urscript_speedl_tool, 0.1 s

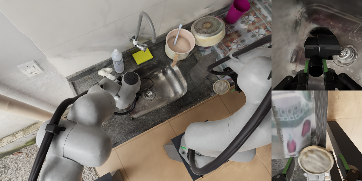R 531 1064 356, -15 98 -8, 46 0 -89, 91. L -21 1166 306, 0 100 0, 69 0 73, 30. Camera 1104, 0 96 28, 100 0 0

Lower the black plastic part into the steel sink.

speedl(in_tool([0.000, 0.000, 0.000, 0.00, 0.00, 0.00]), a=5) # right
rq_move(0) # right
speedl(in_tool([-0.003, -0.013, -0.001, 0.00, 0.00, -0.09]), a=5) # left
rq_move(101) # left
